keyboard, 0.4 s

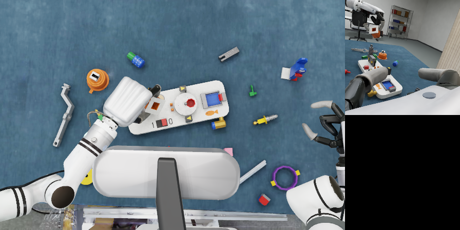R 348 901 135, -91 -7 40, 41 -22 88, 42, tips -2 89 131, -16 125 153, -14 79 81, -30 80 71, -46 83 61. L -53 899 167, 56 82 5, 45 -36 82, 38, tips 1 87 128, 20 123 148, 18 80 82, 34 81 71, 54 79 71. Camera 1120, 0 99 15, 100 0 0

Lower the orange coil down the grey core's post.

R> z6 L> a11 f4 s2 k9 q8 l11 x38
